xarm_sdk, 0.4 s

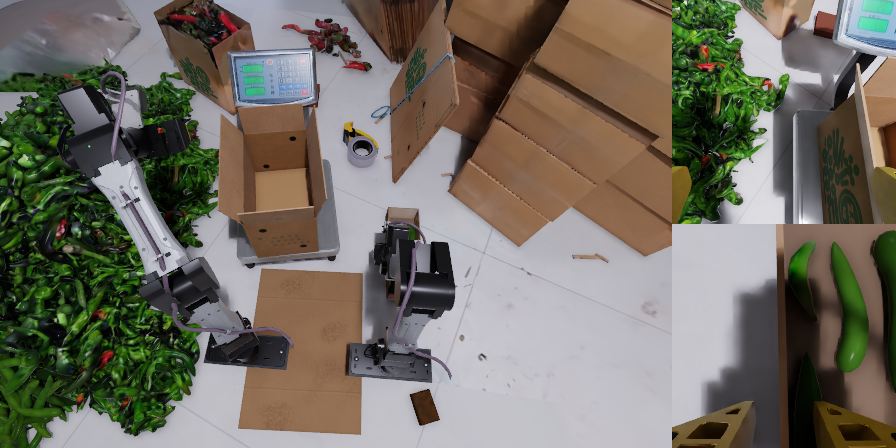R 329 -182 50, 55 0 -83, 1 -100 1, 28. L 366 374 471, 74 5 -68, 20 -97 15, 94. Camera -116 -36 1073, 46 2 -89, 8 -100 2
right.set_servo_cartesian([329.4, -181.6, 49.7, 179.5, -33.5, 1.0])
right.set_gripper_position(255)
left.set_servo_cartesian([366.2, 374.2, 470.7, 167.7, -46.2, 20.3])
left.set_gripper_position(850)

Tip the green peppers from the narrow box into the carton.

right.set_servo_cartesian([329.3, -180.5, 48.7, 179.5, -33.5, 1.8])
right.set_gripper_position(8)
left.set_servo_cartesian([366.2, 374.2, 470.7, 167.8, -46.2, 20.4])
